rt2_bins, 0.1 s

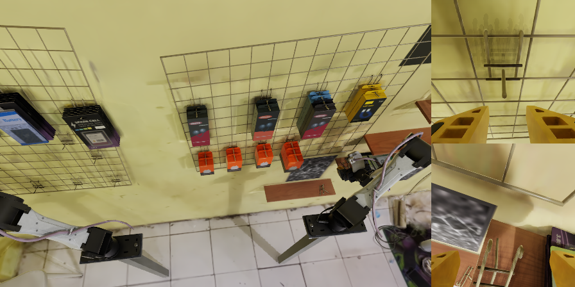R 282 -615 71, 83 2 -56, 23 -93 30, 72. L 256 829 361, 92 4 -40, 0 -100 -10, 29. Camera -192 29 1144, 52 -3 -85, -10 -99 -2

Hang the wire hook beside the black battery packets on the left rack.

0 129 128 127 127 128 128 59 126 128 129 129 128 128 174
